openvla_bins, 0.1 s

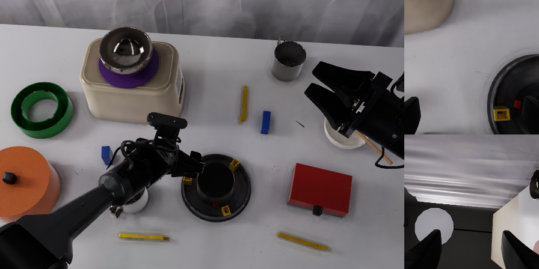R 172 -76 616, -78 -57 26, 4 36 93, 55. L -69 47 946, 11 -2 99, 96 24 -10, 91. Camera 981, 0 -44 -90

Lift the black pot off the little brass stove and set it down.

128 128 128 128 128 128 142 135 129 126 130 131 131 234
